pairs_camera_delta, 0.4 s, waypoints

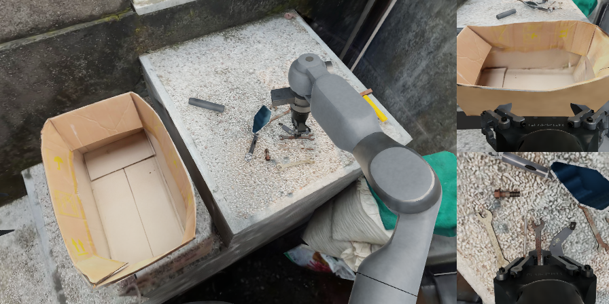R 226 -53 988, 10 46 88, -5 -88 46, 9. L -559 155 761, 64 3 77, 43 81 -40, 101. Camera 1103, 7 -47 -88

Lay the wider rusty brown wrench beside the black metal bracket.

R: position x=-8 y=+16 z=+23 rotation rx=-0.1 ry=+0.2 rz=+0.1 grip=+21 | L: position x=+0 y=+0 z=+0 rotation rx=+0.0 ry=-0.1 rz=-0.1 grip=+1
